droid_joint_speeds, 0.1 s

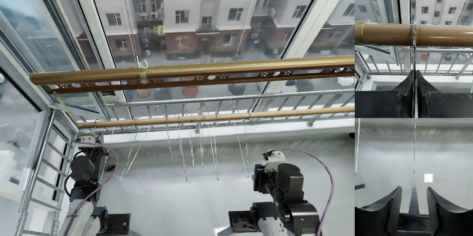R joints 1 18 40 -63 -1 -1, 135 -303 176, 76 4 -65, 5 -100 0, 39. L joints 0 40 13 27 -3 -1, 306 318 207, 100 5 0, 5 -100 2, 2. Camera -105 12 961, 55 -1 -84, -2 -100 0

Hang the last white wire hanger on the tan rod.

[0.00, 0.00, 0.00, 0.00, 0.00, 0.00, 0.55, 0.00, 0.35, -0.10, 0.54, 0.01, 0.00, 1.00]
